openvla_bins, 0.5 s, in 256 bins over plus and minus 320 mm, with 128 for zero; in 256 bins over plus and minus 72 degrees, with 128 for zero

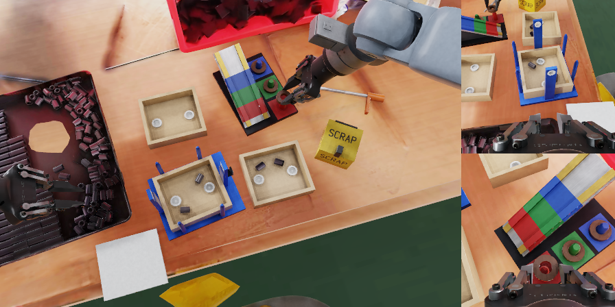R 123 -131 879, -42 25 87, 15 -93 35, 34. L -267 76 683, 62 13 78, 23 91 -34, 22. Camera 837, 0 -35 -94

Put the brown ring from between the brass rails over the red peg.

128 131 136 128 128 128 0 128 128 128 128 128 128 58
